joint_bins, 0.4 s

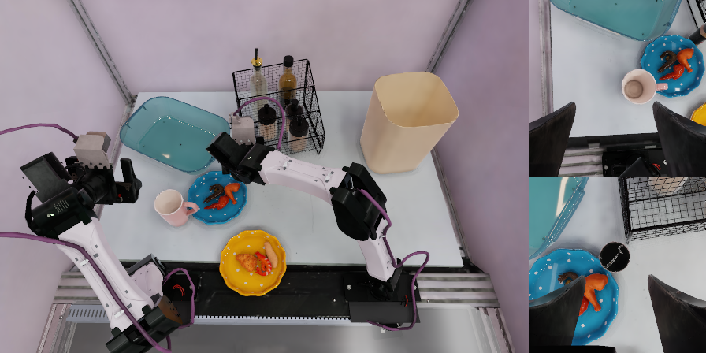R joints 58 117 99 -34 38 40, 337 78 147, 78 10 -62, 9 -100 -4, 70. L joints 38 47 72 -70 33 28, 186 354 290, 81 -7 -58, -8 -100 1, 86. Camera -198 -23 943, 52 4 -86, 1 -100 -4

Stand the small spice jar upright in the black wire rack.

131 137 133 124 134 134 208 128 128 128 128 128 128 255
